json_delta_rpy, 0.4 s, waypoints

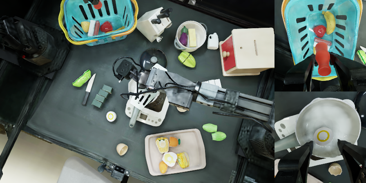R -6 10 74, 1 4 -100, 98 -22 0, 45. L 192 277 199, 6 -8 -100, -83 -55 0, 27. Camera -108 14 706, 14 5 -99, 37 -93 1

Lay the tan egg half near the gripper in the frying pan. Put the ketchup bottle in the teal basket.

{"right": {"position": {"x": 1.6, "y": -39.6, "z": 42.6}, "rotation": {"roll": 0.4, "pitch": -0.1, "yaw": 8.5}, "grip": 1.00}, "left": {"position": {"x": 1.1, "y": -1.8, "z": -3.1}, "rotation": {"roll": 0.2, "pitch": 0.3, "yaw": -0.3}, "grip": 0.00}}
